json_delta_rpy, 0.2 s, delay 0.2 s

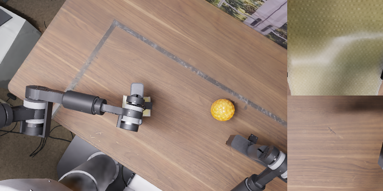R 483 -427 117, -1 0 -100, 2 -100 0, 80. L 418 -27 44, -1 0 -100, -87 -49 1, 67. Camera 380 -90 1384, 6 5 -100, 53 -85 -1

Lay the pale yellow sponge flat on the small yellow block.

{"right": {"grip": 0.99}, "left": {"position": {"x": -0.7, "y": 0.7, "z": -2.0}, "grip": 0.78}}
